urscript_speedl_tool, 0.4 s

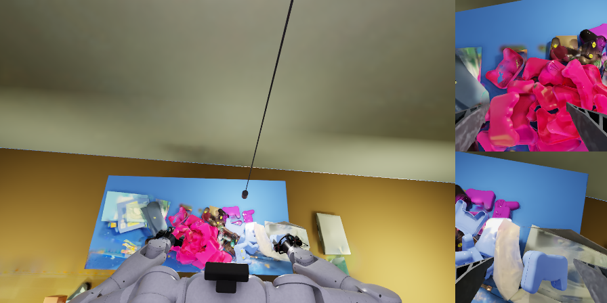R 302 1290 180, -15 83 54, 97 2 23, 82. L -269 1304 199, 13 88 46, 96 0 -27, 83. Camera 1532, 1 88 48, 100 -1 0

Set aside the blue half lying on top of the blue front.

speedl(in_tool([0.000, 0.000, 0.000, 0.00, 0.00, 0.00]), a=5) # right
rq_move(2) # right
speedl(in_tool([-0.004, 0.263, 0.056, -0.12, -0.51, -0.37]), a=5) # left
rq_move(0) # left
